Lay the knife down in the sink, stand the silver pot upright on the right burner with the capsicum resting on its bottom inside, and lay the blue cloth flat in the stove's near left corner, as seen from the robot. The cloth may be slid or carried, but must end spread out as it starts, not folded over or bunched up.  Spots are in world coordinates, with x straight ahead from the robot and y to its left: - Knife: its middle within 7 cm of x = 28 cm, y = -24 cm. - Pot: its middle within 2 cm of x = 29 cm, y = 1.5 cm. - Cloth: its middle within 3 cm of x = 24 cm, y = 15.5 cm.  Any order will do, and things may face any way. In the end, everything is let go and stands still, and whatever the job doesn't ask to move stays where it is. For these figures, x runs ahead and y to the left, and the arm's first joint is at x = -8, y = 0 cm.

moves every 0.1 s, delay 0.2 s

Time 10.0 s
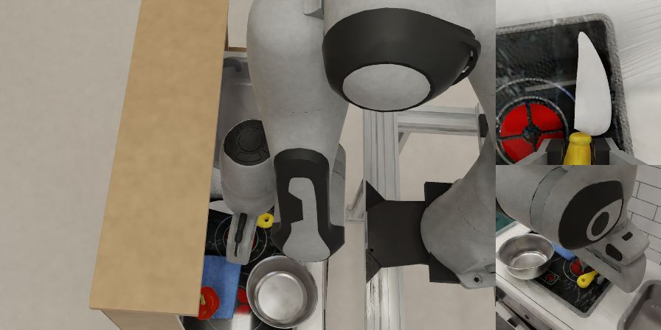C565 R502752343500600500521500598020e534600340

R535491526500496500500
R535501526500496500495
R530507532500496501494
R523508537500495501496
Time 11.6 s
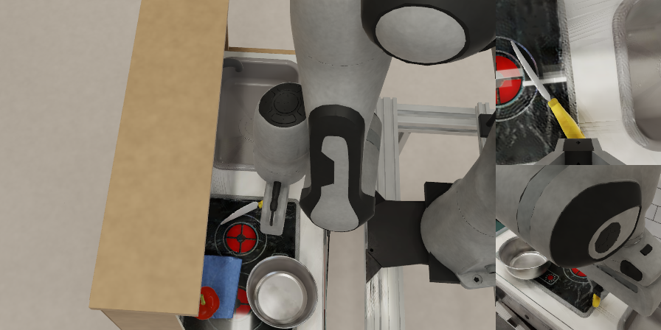C565 R515747353502600500517500599000e541594345

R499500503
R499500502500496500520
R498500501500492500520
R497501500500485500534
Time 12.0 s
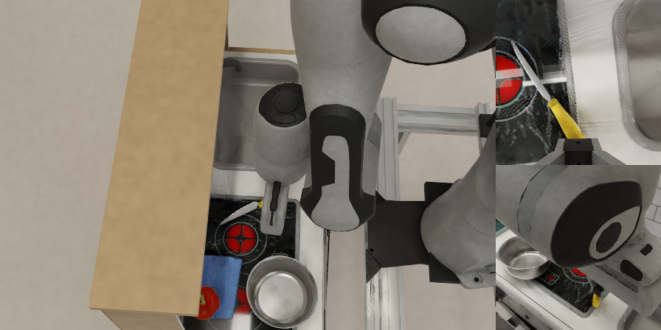C565 R515747353501600500516500599006e541594346

R497501500500480500518
R496502500500476501516
R496502499500475501500
R496503499500475501500
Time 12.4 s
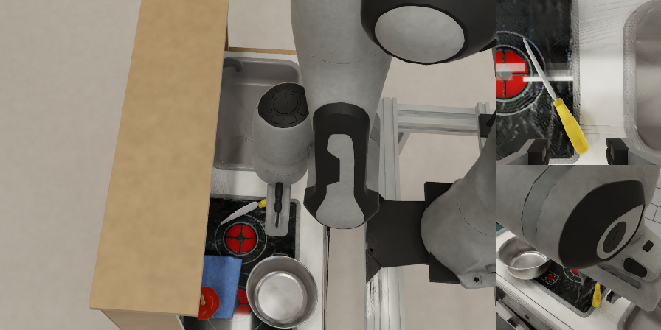C565 R514747353501600500501500600042e541594346

R496504499500476501500
R495506499500477501500
R495508499500477501500
R495514499500479501500
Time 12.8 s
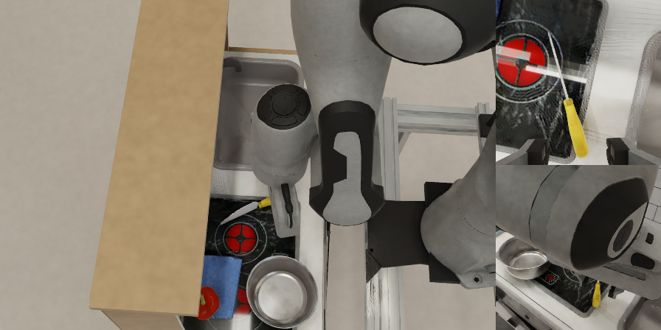C565 R513747352501600499479501598043e541594345

R496518500500482501500
R496520500500487500500
R497522500500491500500
R497524500500494501500
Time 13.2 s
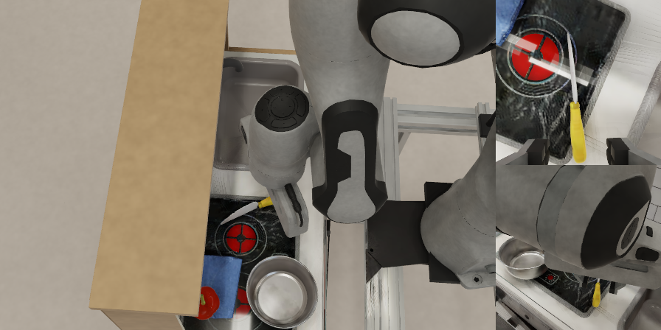C565 R513747351501600500463500593043e540594345

R497524500500496501500
R497524501500497501500
R497523501500497501500
R497522501
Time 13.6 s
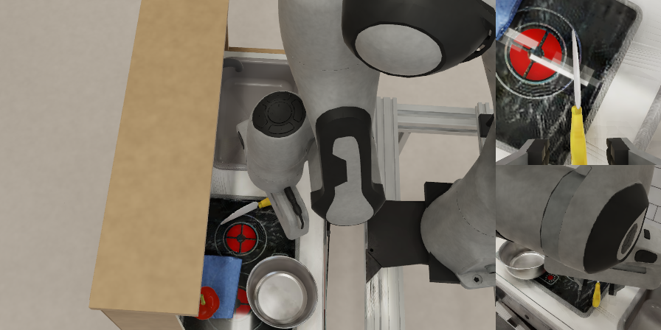C565 R512750351501600500460500592043e537597344

R498519501500498501495
R498516501499498501495
R499514501499498501491
R498513501499498502491
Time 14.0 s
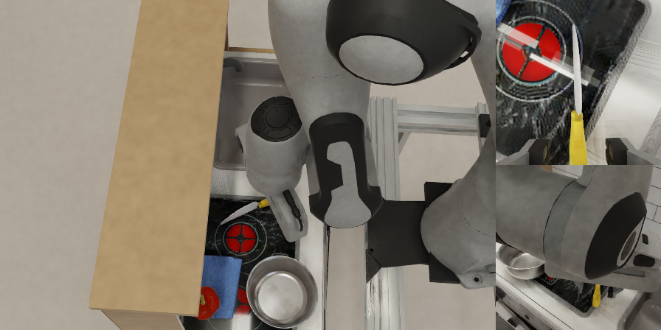C565 R512753351502600500460500592032e535599344

R499512501499498502491
R499512501499498502492
R500512501500498501491
R501510502500499500492
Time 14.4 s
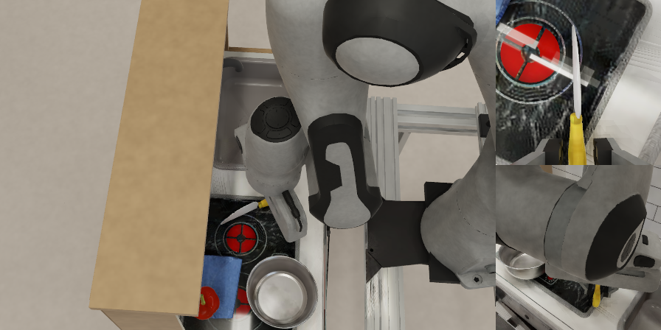C565 R511753351500600500459500591019e534600344

R502509501500500499495
R501508501500500499495
R501506501500500499495
R501506501500500499495
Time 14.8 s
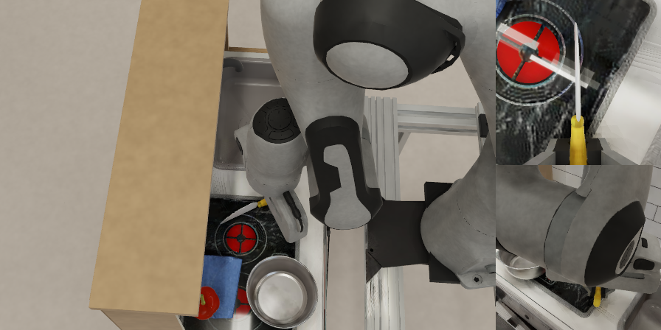C565 R511754351499600500458500591011e533601345

R501506501500500499495
R501506501500501499506
R501506501
R501506501
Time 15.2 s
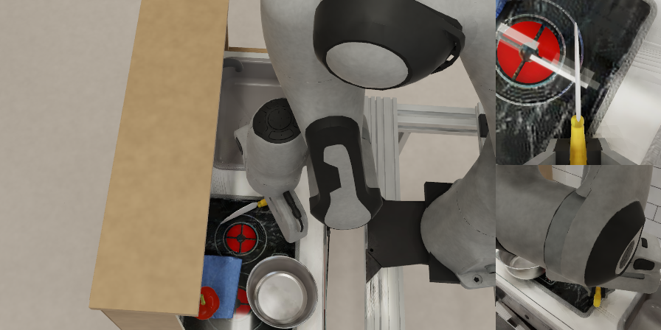C565 R511754351499600500458500591011e533601345

R501506501
R501506501
R501506501
R501506501
R501506501
R501494502
R501482503
R502473512502504500500
R502464521505506500500
R503465534508509501500
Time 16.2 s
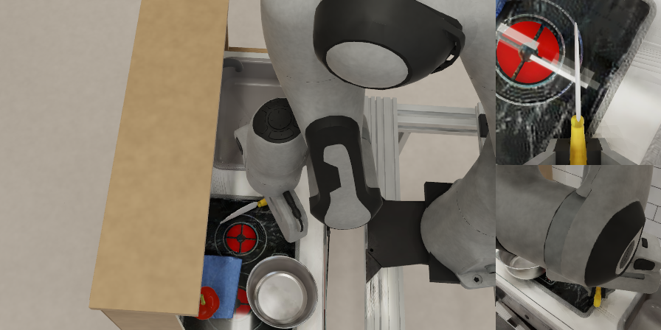C565 R511754352499600500458500591011e533600345

R506468541510512501500
R508475538510512501500
R509482536510512500500
R508487536510513501500
